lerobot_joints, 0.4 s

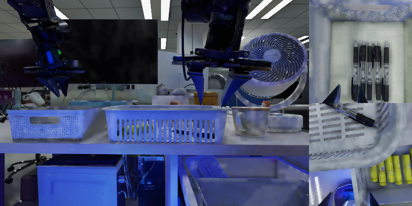R joints 34 91 69 -47 10 44, 314 -121 100, 36 4 -93, -17 -98 -11, 37. L joints -3 117 105 -48 -2 -1, 504 283 123, 46 0 -89, -1 -100 0, 19. Camera -31 -9 103, 100 1 -2, 1 -100 0
{"right_j1.pos": 33.9, "right_j2.pos": 91.5, "right_j3.pos": 69.4, "right_j4.pos": -47.0, "right_j5.pos": 10.2, "right_j6.pos": 44.5, "right_grip.pos": 42, "left_j1.pos": -2.6, "left_j2.pos": 117.0, "left_j3.pos": 104.5, "left_j4.pos": -47.9, "left_j5.pos": -1.8, "left_j6.pos": -1.4, "left_grip.pos": 21}

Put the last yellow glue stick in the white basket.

{"right_j1.pos": 36.3, "right_j2.pos": 113.4, "right_j3.pos": 105.8, "right_j4.pos": -60.5, "right_j5.pos": 9.2, "right_j6.pos": 66.7, "right_grip.pos": 43, "left_j1.pos": -2.6, "left_j2.pos": 117.0, "left_j3.pos": 104.5, "left_j4.pos": -47.9, "left_j5.pos": -1.8, "left_j6.pos": -1.4, "left_grip.pos": 22}
